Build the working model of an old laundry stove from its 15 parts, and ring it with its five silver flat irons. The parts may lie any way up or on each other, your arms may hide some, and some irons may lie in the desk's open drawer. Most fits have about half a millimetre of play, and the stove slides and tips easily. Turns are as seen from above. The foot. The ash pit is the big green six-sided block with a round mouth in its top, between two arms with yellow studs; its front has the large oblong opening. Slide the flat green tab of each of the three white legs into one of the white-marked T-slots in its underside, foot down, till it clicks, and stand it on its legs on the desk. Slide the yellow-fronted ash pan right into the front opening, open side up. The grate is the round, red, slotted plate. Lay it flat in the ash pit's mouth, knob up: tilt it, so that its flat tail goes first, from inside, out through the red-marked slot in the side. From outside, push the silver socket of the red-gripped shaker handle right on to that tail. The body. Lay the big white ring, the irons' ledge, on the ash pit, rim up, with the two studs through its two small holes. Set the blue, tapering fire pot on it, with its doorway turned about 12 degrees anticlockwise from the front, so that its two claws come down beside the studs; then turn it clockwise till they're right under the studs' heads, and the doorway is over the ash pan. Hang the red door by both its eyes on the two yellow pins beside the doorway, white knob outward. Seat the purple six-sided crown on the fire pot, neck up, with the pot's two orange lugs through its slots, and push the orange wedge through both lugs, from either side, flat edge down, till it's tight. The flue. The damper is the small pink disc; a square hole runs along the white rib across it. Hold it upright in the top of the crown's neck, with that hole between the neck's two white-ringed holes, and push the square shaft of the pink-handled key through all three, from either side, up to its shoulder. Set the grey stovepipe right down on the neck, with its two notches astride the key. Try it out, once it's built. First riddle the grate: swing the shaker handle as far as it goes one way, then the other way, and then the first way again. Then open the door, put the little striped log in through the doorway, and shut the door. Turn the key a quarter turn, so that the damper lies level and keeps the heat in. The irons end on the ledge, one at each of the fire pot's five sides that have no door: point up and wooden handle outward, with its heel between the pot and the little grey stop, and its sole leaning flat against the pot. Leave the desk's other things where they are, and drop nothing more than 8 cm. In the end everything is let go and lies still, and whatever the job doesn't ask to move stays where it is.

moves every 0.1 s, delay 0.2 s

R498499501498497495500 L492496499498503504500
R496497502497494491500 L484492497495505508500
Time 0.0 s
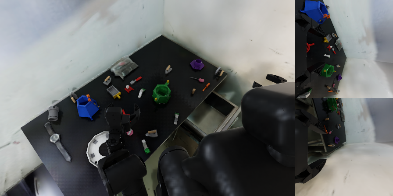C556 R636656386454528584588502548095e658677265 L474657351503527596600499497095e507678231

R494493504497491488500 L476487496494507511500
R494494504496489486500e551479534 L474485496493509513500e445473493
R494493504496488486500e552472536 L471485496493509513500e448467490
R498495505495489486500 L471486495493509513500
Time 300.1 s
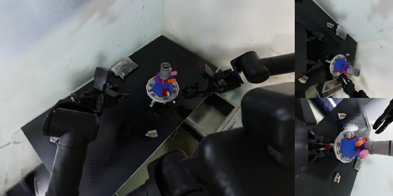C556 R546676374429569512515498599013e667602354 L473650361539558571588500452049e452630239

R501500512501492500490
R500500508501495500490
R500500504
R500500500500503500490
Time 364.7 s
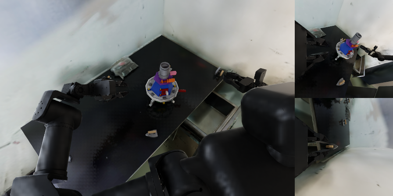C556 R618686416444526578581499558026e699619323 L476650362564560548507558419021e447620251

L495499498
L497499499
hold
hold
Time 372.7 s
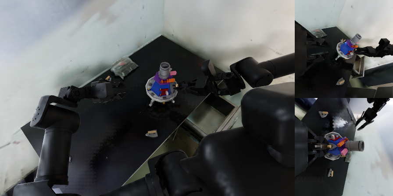C556 R536661373422554531537500593011e664598355 L474649361564558550510558419021e448622248

R501503500
R501502500
hold
hold
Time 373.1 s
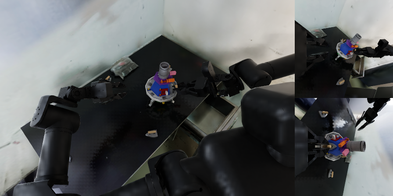C556 R536662373421553531536500593011e664600356 L474649361564558550510558419021e448622248

hold
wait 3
R500500500500500500514 L496504507498495502507
R500500500500500500511 L492507513497490505507
R503497499500500500509 L491509517497488507505
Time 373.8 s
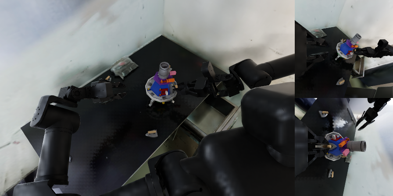C556 R536662373421554531536500593012e664600355 L474650361563559550511558419022e448622248

R507495497 L490512518496486507500
R515490494 L490514519495485507500
R521487493 L491513519496486507500
R527485500500497499500 L492512518497487507500
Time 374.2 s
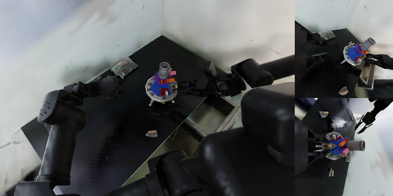C556 R538661372421553531537500593021e667599354 L468655369546567558522554419027e447622248

R530485505500495498500 L492512517497487506500
R523488509 L496509511498491504500
R521490511500496499500 L496511510498491504500
R526491514499494497500 L493513513498489505500
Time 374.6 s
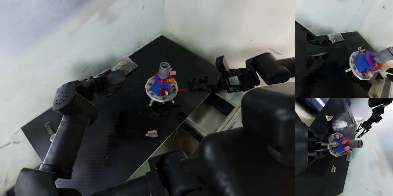C556 R549655373421554528533500594021e678596346 L463659376527573563534554423027e446618252

R525490520500497498500 L496511511498491504500
R522490518500496499500 L494513513498489505500
R524492517500495498500 L490515517498485506500
R515493514 L491516517498485507500
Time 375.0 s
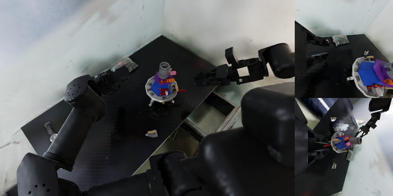C556 R558652377420557521525500597021e685595340 L460662382512575565542555428027e446612257

R505497505 L490517517498485507500
L490517518499485507500
L488515519500484507500
L488516519500484507500
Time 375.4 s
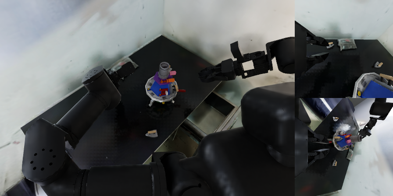C556 R563650381420558519523499597021e687595337 L455668390490576564553559439027e446602271

L488516519501485507500
L489516518501486506500
L490514515501488505500
L493511513501490504500
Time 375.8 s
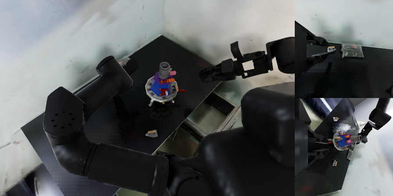C556 R563650381421558519522499597021e687595337 L449673398467572561560566454027e451598288

L494510509500494503500
L495509507500497502500
L495507506501497501500
L498506506
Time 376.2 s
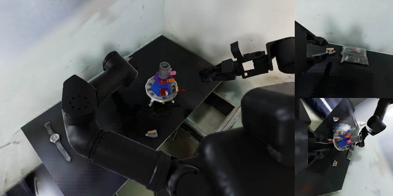C556 R563650381421558519522499597021e687595337 L446677403456570557561569462027e455599299

L499505505500499501500
L498505505500498501500
L498505505
L498505504501499501500
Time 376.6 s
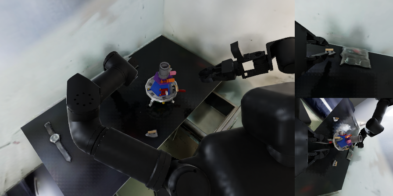C556 R563650381421558519522499597021e687595337 L444679405454569556562570465027e456600302

L500503502
L502502501
hold
hold
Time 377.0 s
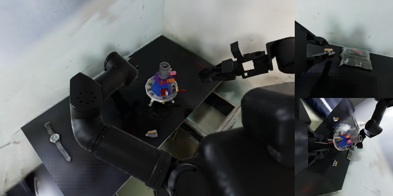C556 R563650381421558519522499597021e687595337 L443680406452568556561571466027e457601303

hold
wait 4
L497505503
L495508505
L495509503
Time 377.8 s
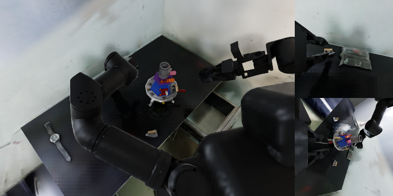C556 R563650381421558519522499597021e687595337 L444680406452568556561571466027e457602303

L495508502
L496507503
L496506503
L496506502
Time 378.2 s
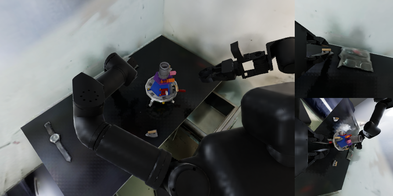C556 R563650381421558519522499597021e687595337 L442683408452567556561571466027e458603305

L496506502
L497506501
L498504500499500500472
L499502499499500500472
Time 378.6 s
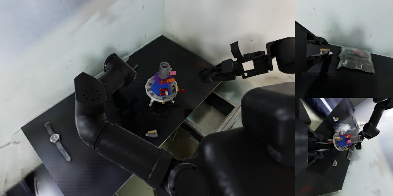C556 R563650381421558519522499597021e687595337 L441685410452567556561571466027e459604306

L499501499499500500482
L499501499499500500490
L499501499499500500489
L499501499499500500489
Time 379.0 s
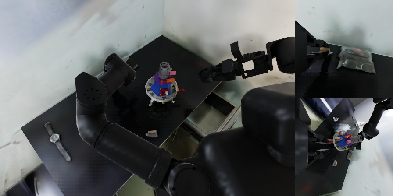C556 R563650381421558519522499597021e687595337 L441685410452568556562571466011e459604306

hold
L499501498
L499501498
L499501498
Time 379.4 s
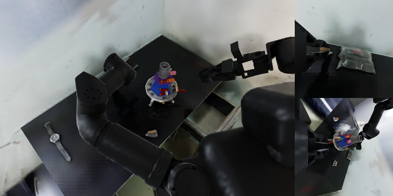C556 R563650381421558519522499597021e687595337 L441685410453568556562571466011e459603306

L499501498
L499501498
hold
L502487499501501499490
L504473499501502497490
L509470500504506493490
L515476498507510490490
L517486493506511488490
L520488494506512488490
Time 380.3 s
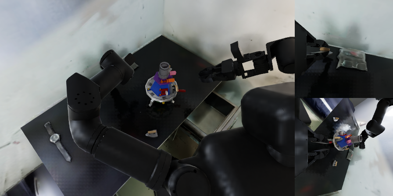C556 R563650381421558519522499597021e687595337 L444677409462570560565567463011e456600300

L520487496507512488490
L519489494507512488490
L518489494506512488490
L519489494506512487490
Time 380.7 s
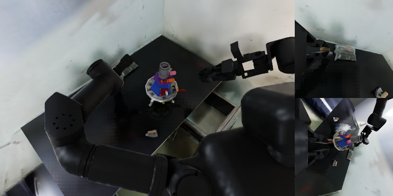C556 R563650381421558519522499597021e687595337 L452674406486570570569558456011e449602285

L519487494506511488490
L517488493506511488490
L518488494506512487490
L516490494506511488490
